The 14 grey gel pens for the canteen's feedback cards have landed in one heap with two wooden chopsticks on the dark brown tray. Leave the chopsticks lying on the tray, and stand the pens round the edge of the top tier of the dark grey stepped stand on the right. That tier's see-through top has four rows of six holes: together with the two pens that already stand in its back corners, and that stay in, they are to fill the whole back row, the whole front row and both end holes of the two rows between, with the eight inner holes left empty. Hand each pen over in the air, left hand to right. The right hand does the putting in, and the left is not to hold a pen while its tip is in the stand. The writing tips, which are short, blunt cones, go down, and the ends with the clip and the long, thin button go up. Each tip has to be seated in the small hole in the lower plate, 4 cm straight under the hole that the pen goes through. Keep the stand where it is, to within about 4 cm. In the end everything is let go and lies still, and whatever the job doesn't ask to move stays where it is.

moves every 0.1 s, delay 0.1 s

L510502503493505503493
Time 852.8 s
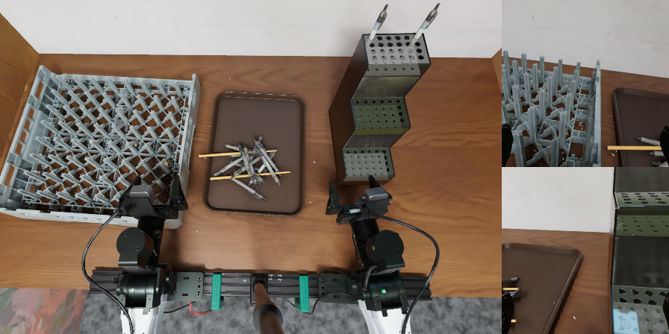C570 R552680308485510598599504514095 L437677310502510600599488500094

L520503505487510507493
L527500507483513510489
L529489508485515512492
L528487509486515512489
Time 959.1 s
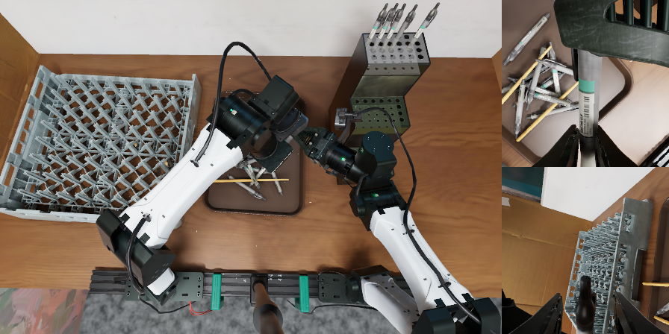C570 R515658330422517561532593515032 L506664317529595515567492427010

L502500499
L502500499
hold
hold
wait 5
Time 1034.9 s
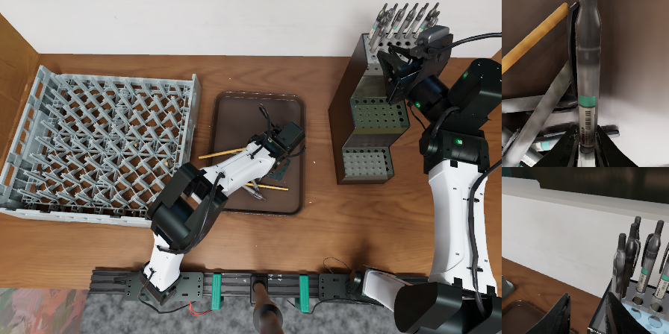C570 R558624356455515588589501545021 L506718333500596528589513456010

R474525476483496520500 L515503538
R469529471479494524500 L516502538
R465531470478493526505 L512480528
R464531470477492527505 L507459518
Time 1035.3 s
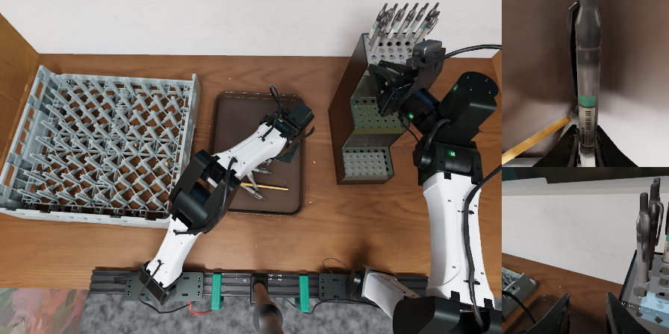C570 R553630351452518586587521545023 L511718345498596527589514456010

R463532470477492527500 L500438501501505496492
R464531470477492527500 L497430491501508493492
R464530469477492528500 L490424474499511490492
R464528469477493528500 L491413469501514485492
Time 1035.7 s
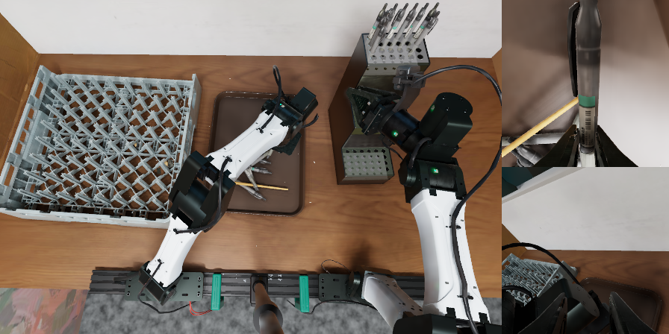C570 R544639342442522579576550542026 L510705344498597524587514453010

R464528468476492527505 L489412463501516483492
R464529468476492527505 L485422456497517485492
R465529469476492527500 L485432453495518486492
R465531468475492527500 L487436454495519486492
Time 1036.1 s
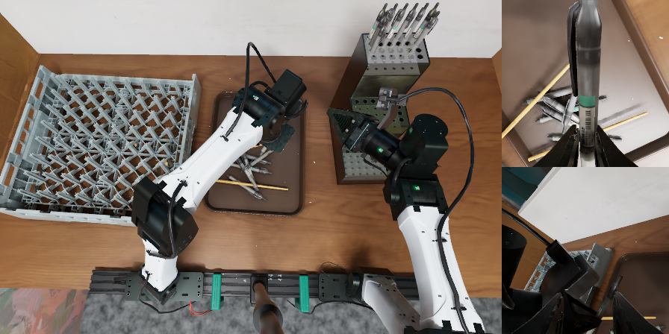C570 R534647334433519572558574534030 L505677334513596524582503443010

R465530472475493525500 L495453469498514488492
R465529476476493523500 L503467485501510489492
R463523492481495517500 L505482492501506493492
R461520506485497511500 L502489494500504495492
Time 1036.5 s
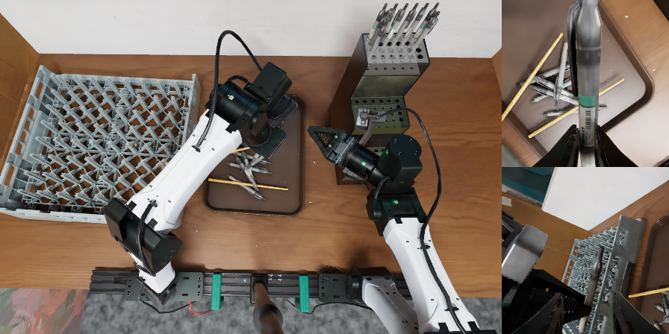C570 R523654327424514564537590524030 L502666325523596518575495434010

R474519510488500506500 L501489495501503496492
R488516507490502503500 L501489496501503496492
R497505502495502502500 L501490496501503496492
R496503500497501501500 L500491497502502497492
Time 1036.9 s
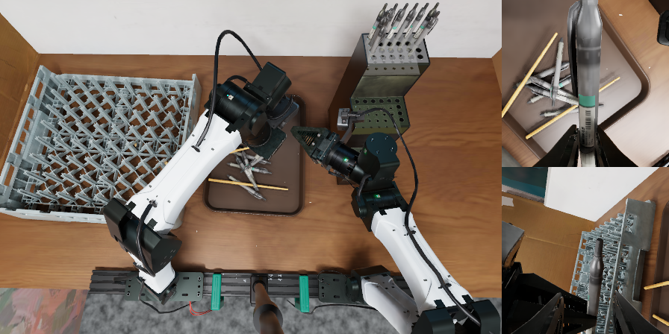C570 R516658330422515561531594516030 L503665325525596517574493433010

R495503499 L500493498
R495503498 L500497499
R497503499
R498503499 L500503501
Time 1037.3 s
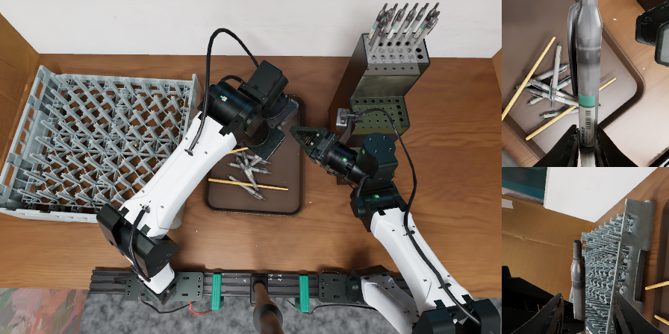C570 R516658330423515561530594515030 L502662324527595518572492431010

R499502499 L500503501
R499502499 L500503501
R500502500 L500503501
R500502500 L500503501
L500503500
L500503500
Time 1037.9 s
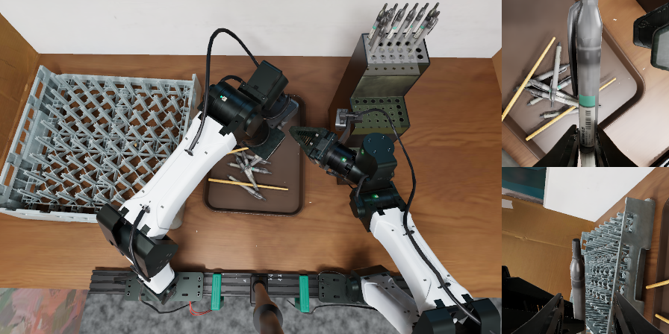C570 R515658330422515561530594514030 L502662324527594518572492431010

L500503500
L499503500
L504503495499501501492
L509503491499503501492
L512503488499504501492
L515503485499506501492
L516503484499506501492
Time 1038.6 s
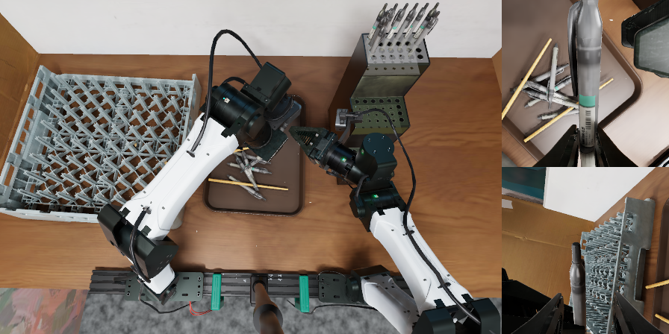C570 R515658330422515561530594514030 L504662323528594518571492430010

L516503484499506501492
L511503488499504501492
L507503493
L503503496
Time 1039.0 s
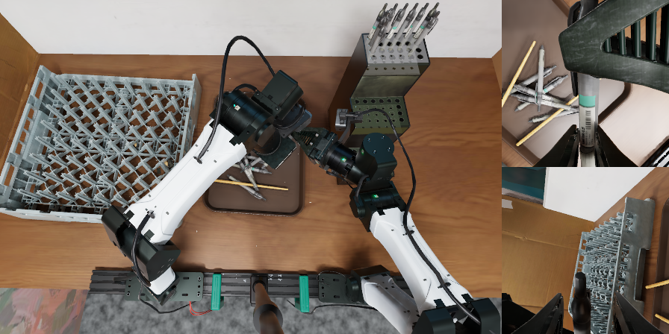C570 R515658330422515561530594514030 L508662319529594516567492426010

L503503497
L503503497
L503503497
L502503497
L501503498
L500503499
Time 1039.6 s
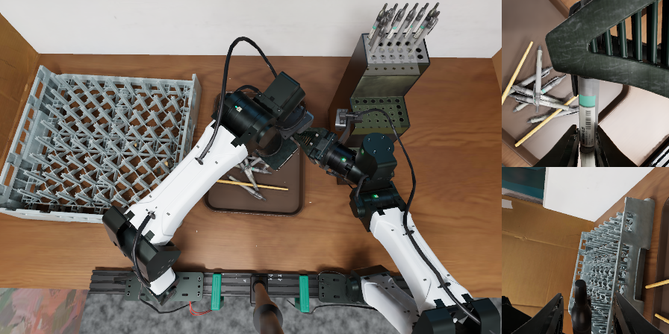C570 R515658330422516561530594514030 L509662318529594516566492425010

L500503500
L500502500
L500502500
hold
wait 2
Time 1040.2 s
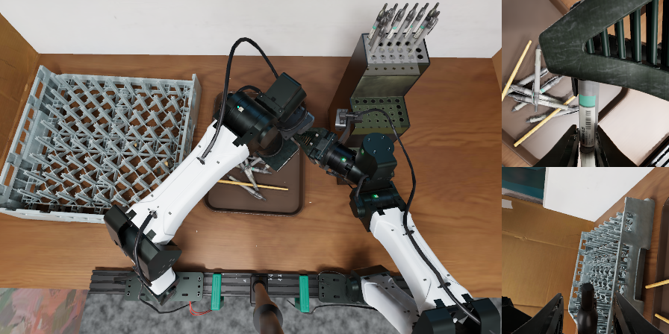C570 R515658330422516561530594514030 L509663318528595515566492425010

hold
R499500500500500500470
R499500500500500500470
R500500500500500500491
R500500499500499500491
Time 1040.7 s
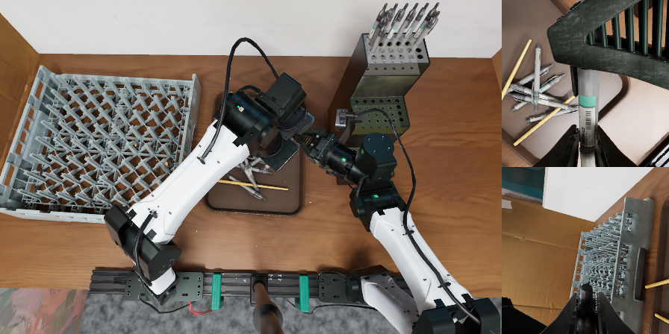C570 R515658330423516561530594514011 L509663318528595515566492426010

R500500499500499500491
L500499500500500499516
L500499500500500499516
L500499500500500499512
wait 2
